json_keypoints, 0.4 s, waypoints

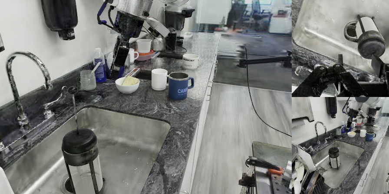R 646 -1 386, 29 17 -94, -50 86 0, 52. Camera 339 523 601, 33 -83 -45, -93 -37 0
{"arm": {"points": [611.3, -20.6, 499.3, 664.1, -31.9, 386.2, 627.8, 30.6, 386.1]}}

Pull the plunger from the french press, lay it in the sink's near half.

{"arm": {"points": [660.8, 84.0, 505.0, 717.4, 86.9, 393.3, 670.2, 140.8, 393.8]}}
